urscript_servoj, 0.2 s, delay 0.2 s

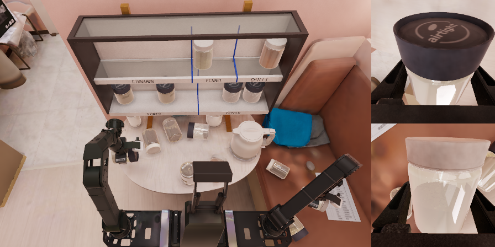R joints -60 131 -27 -29 -1 61, 126 -582 184, 3 -24 -97, -85 50 -15, 79. L joints 3 100 -60 35 -3 86, 299 335 384, 20 1 -98, -98 -10 -20, 84. Camera -173 23 1320, 57 1 -82, -1 -100 -3
servoj([-1.0396, 2.2944, -0.4655, -0.5128, -0.0139, 1.0697]) # right
rq_move(54) # right
servoj([0.0589, 1.7530, -1.0418, 0.6151, -0.0478, 1.5075]) # left
rq_move(39) # left

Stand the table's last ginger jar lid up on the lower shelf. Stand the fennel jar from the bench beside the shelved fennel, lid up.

servoj([-0.9602, 2.0762, -0.3540, -0.5325, 0.0020, 1.0300]) # right
rq_move(160) # right
rq_move(142) # left
